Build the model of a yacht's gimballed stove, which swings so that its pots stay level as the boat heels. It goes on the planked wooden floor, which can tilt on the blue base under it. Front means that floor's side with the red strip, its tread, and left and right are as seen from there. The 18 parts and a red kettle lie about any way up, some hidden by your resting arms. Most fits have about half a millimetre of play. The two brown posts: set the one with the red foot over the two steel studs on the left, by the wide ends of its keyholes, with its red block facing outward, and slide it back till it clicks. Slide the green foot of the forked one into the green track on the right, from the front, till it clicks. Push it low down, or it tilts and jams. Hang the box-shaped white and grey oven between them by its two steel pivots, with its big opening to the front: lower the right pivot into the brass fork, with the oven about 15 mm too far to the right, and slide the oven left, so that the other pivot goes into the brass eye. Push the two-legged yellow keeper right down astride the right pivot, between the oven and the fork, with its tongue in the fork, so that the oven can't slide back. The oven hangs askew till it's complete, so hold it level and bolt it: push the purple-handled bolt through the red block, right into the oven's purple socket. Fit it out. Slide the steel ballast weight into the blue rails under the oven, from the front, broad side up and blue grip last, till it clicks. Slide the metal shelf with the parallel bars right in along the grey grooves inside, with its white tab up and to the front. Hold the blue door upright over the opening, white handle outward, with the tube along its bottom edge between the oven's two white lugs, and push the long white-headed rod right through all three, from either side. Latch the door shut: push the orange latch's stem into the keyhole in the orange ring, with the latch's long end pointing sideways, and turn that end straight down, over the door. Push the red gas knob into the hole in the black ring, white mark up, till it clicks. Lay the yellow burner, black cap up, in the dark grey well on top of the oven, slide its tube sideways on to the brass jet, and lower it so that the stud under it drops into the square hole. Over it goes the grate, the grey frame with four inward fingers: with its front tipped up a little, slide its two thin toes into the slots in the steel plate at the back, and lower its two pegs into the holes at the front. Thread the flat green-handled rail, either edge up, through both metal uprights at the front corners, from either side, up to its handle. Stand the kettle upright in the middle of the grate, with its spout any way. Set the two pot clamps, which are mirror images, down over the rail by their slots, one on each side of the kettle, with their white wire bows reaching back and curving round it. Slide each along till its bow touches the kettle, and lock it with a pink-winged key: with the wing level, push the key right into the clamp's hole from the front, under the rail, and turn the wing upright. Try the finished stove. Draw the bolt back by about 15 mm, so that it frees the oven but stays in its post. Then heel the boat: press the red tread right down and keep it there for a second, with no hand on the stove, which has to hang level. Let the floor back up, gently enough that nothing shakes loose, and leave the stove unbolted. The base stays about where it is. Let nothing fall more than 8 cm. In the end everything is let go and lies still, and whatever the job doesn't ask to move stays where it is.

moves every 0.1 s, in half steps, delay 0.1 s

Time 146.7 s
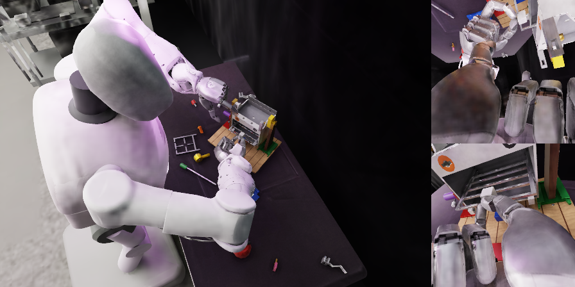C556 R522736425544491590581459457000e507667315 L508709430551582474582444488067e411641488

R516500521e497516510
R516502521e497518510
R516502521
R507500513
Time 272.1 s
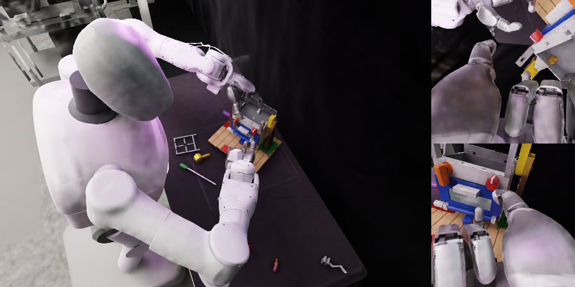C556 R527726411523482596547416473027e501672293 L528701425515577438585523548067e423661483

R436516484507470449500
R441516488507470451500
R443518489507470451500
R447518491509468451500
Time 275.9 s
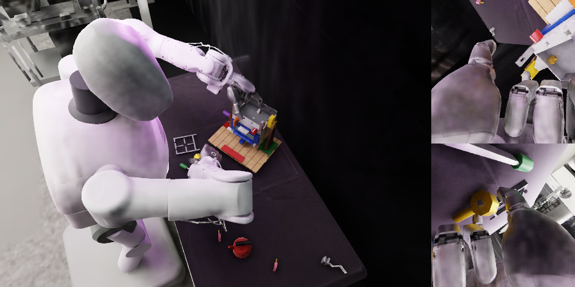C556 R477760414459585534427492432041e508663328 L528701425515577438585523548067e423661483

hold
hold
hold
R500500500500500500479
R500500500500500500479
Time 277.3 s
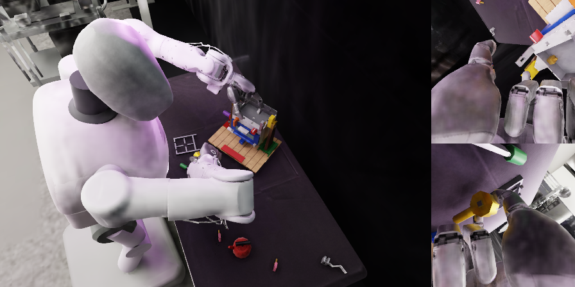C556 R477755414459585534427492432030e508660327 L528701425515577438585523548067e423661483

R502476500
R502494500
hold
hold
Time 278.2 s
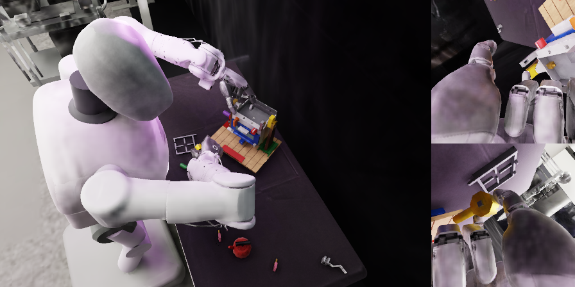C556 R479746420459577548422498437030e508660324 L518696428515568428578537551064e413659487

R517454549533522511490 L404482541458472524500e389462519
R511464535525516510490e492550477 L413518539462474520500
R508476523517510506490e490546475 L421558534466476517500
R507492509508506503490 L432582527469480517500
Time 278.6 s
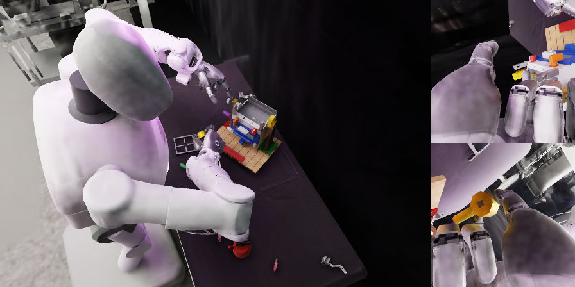C556 R482737429461562568415504448030e507668320 L499696436521546414560563549061e392655490

L444592523475484514500
L448594521477486512491
Re494518482 L448594521477484512491
Re492522481 L446594519477484512492
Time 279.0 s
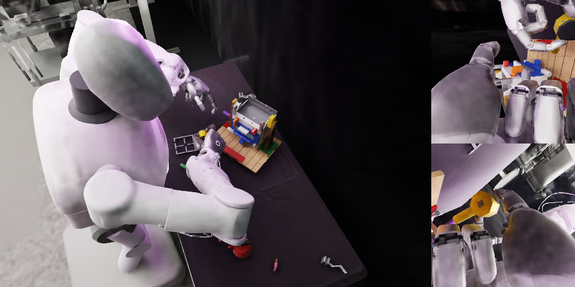C556 R483736430462560570414505449030e506671319 L487715440528532409548577542054e383657489

L448594519477486512500
L471572491483490510500
L494550460491494507500
Re492518485 L501524472
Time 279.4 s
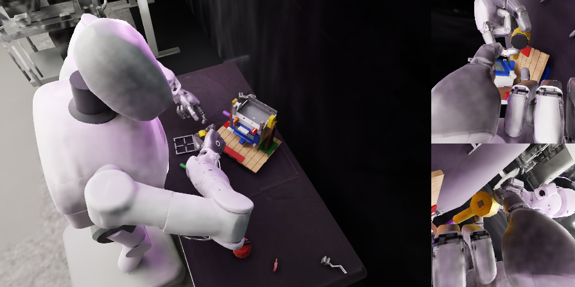C556 R483736430462560570414504450030e506673317 L479732441534521409538586534048e382660489

Re494516484 L501504492
hold
hold
hold
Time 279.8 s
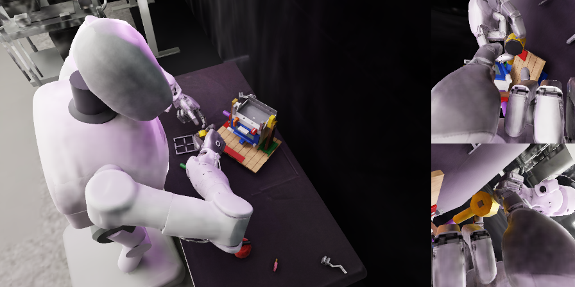C556 R483736430462560570414504450030e505675316 L480734438534521408537587533048e384662489

hold
hold
hold
hold
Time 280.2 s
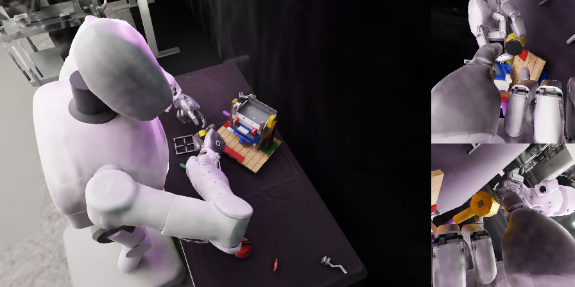C556 R483736430462560570414505450030e505675315 L480734438535521408537587534048e384662489

L501502494
L505502487
L504502483502502502500
L503502486
L503500490
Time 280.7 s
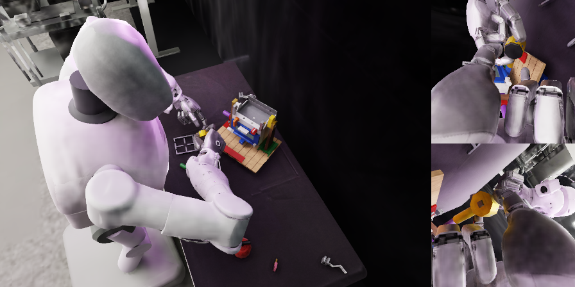C556 R483736430462560570414505450030e505675315 L480734436534522409536587534048e385662489

L503502492
L503502492
L503502492
L501502492
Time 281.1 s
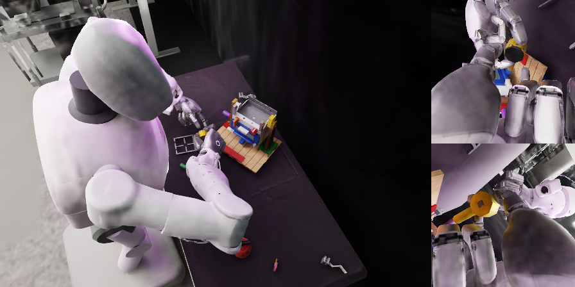C556 R483736430462560570414505450030e505675315 L481734434534522409536587534048e386663489

L501502492
L501502492
L501502492
L502502496
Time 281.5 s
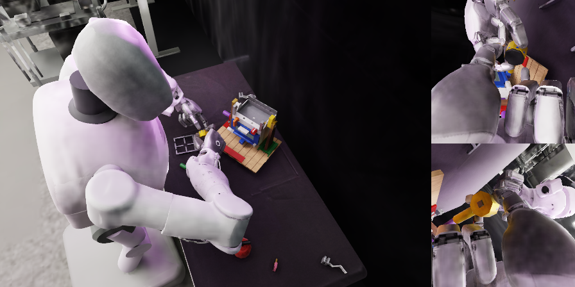C556 R483736430462560570414505450030e505675315 L482734433534522409536587534048e387664489

L502502496502502500492
L501504494502502500492
L501502492
L501502492
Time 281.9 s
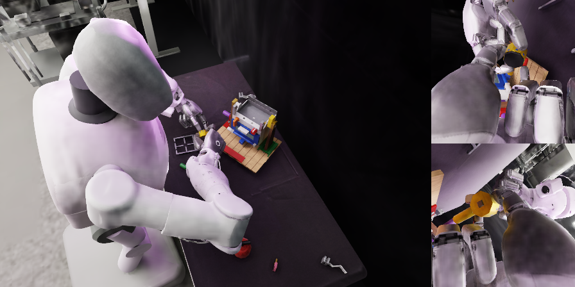C556 R483736430462560570414505450030e505675315 L482735432533522408537586535039e387664488

L501502494
L501504494
L501502494
hold
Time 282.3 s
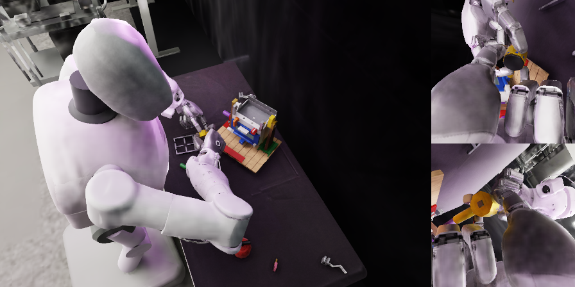C556 R483736430462560570414505450030e505675315 L483735430533522408537586534039e388665488

hold
hold
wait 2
L500502500500500500479
L500502500500500500479
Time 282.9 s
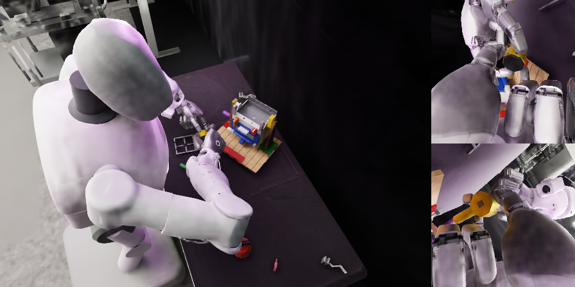C556 R483736430462560570414505450030e505675315 L483735430533522408537586535035e388665488

L500500500500500500490
L500500500500500500490
L500500500500500500490
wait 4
R500500500500500500521
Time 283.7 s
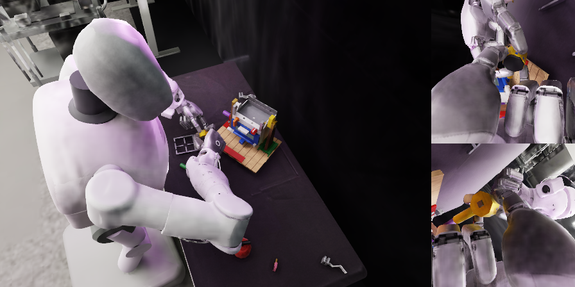C556 R483736430462560570414505449030e505675315 L483735430533522408537586535031e388665488

R502498498500500500521
R509486485500500500513
R514476475
R517474468e497490452
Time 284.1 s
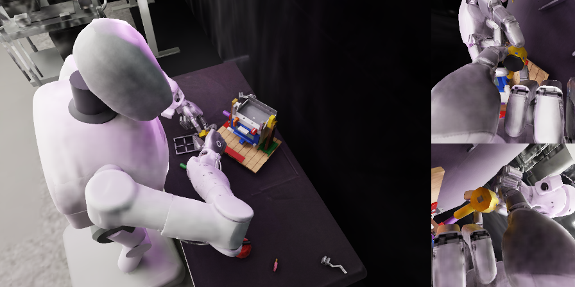C556 R484734428462560570414504450045e505674313 L483735430533522408537586535031e388665488

R517472466e495490448
R510484481
R502496496
hold
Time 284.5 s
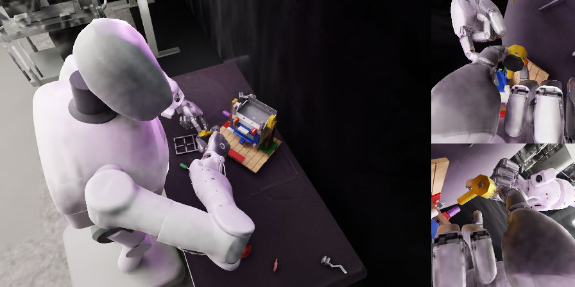C556 R487730423462560570414504450045e505672305 L483735430533522408537586535031e388665488

hold
L499486510500500496490
L498472520499500492490
L509440529500504480490
L519416532499510468490
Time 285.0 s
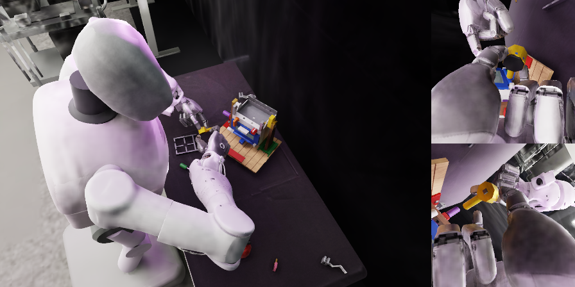C556 R487730423462560570414504450045e505672305 L483730433534520408541585534031e386663489

L534414515509524465490
L542420498519536464490
L549422487523540464490
L551426485525540465490
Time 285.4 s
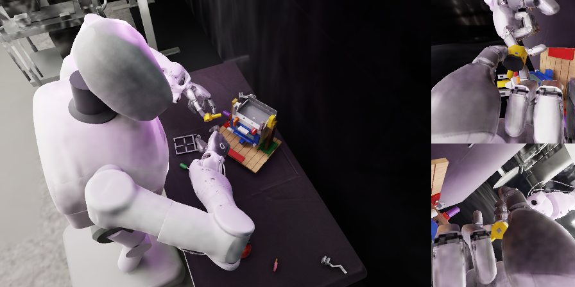C556 R487730423462560570414505450045e505672305 L490713435519522404568568529031e388660489

L563430486527536467490
L573434487529534469490
L579460488539528484490
Re495510492 L584484492550520495490
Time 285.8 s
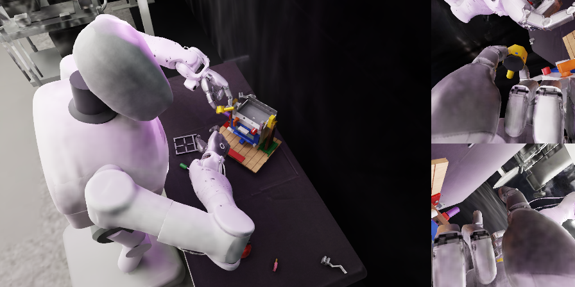C556 R487730423462560570414505450045e505672305 L504700433501541409587545521031e402660489

Re495510492 L580494494554518501490
L576498497557518503490
R516486496496500500505 L565506508557518503490e591460467
R527474493492500501505 L556512515556518501490e579458464
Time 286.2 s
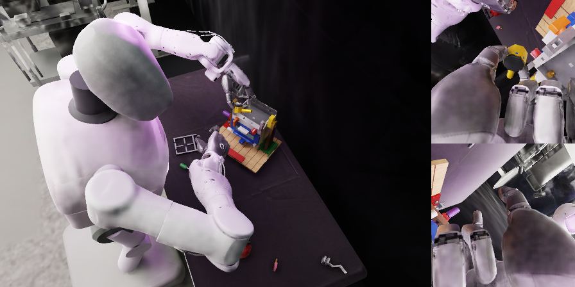C556 R487730423462560570414504449046e504672304 L520700433490574433590536526031e422655484

R553450487486502503508 L548514523556518499490
R573432481481504508506 L543514528554520501490
R585428486482504506500 L541520530552520501490
R588434492482502504500 L543526528552520501490
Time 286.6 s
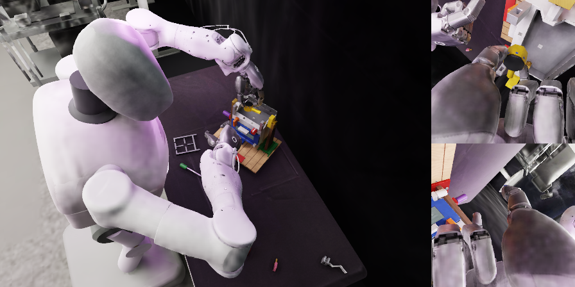C556 R499719420460566563413495451054e505663300 L530704439483594471593525526031e436648477

R593442501484502504500 L525542514532512501490
R597448511486502503500 L508554499510504501490
R596454515488502505507 L500536500
R596456517490502505507 L500508498
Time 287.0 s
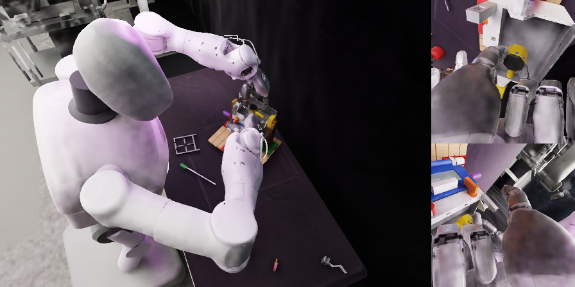C556 R519707421459572556412486454055e506654301 L534713442481598492595521524031e443648471

R596456517488500503509
R596456517488500503507
R570468513492500503506
R545480508494500503500
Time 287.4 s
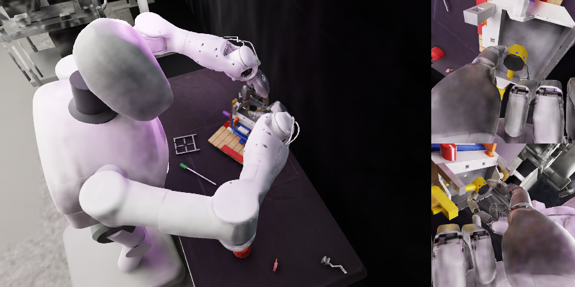C556 R540698424458575551412480456065e508650310 L534713442480598492595521524031e443648471

R520492504
hold
hold
R500502496
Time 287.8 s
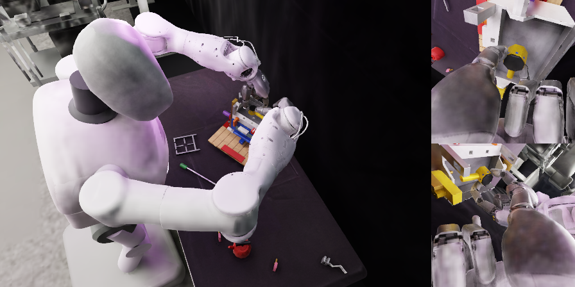C556 R544696425457576550412479457067e508648314 L534713442481598492595521524031e443648471

R500502496
hold
hold
hold
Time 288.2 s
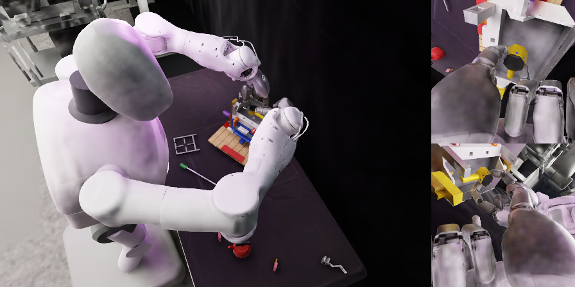C556 R544696425457575550412479457067e508649314 L534713442481598492595521524031e443648471

hold
L500504500500502498490
L502508498
L500510500
L500510500
L500510502
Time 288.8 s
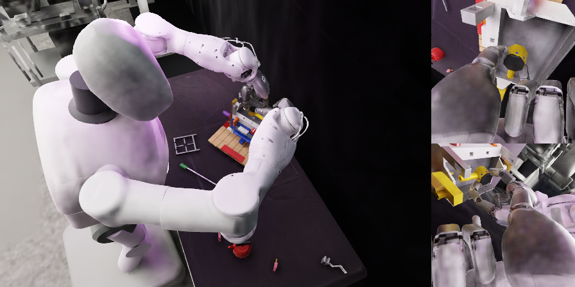C556 R544696425457576550412479457067e508649314 L534714441481598492595520523031e443649471

L500508502
L500508502
L500508500
L500508500
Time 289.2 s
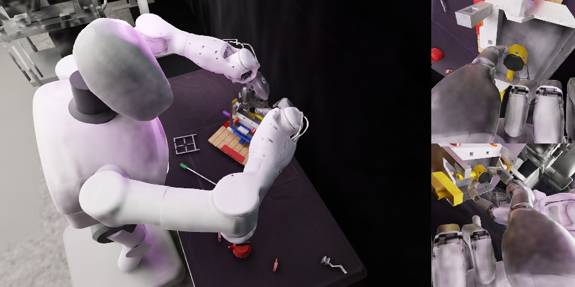C556 R544696425457576550412479457067e508649314 L535716441481598491595520523031e443650471

L500508500
L500506502
L500506502
L500508500
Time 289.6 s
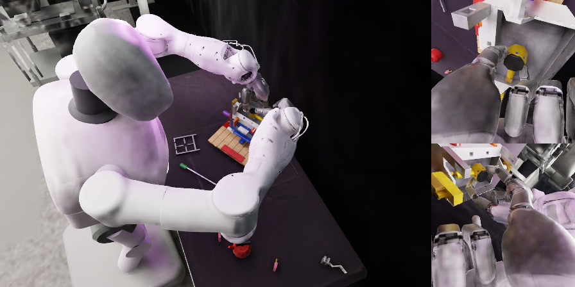C556 R544696425457576550412479457067e508649314 L535717441481598492595520523031e443650471

L500510500
L500510502
L500506502
hold
